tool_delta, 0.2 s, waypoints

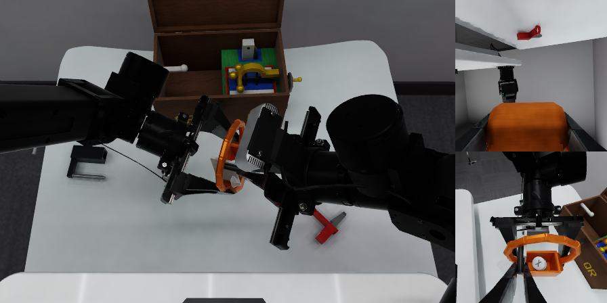R 24 462 190, -77 56 30, 32 -6 95, 8. L 10 533 226, 89 36 -27, 31 -5 95, 72. Camera 691, 0 90 43, 100 0 0

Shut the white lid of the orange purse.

R498511501500500500495 L499499501500500500489
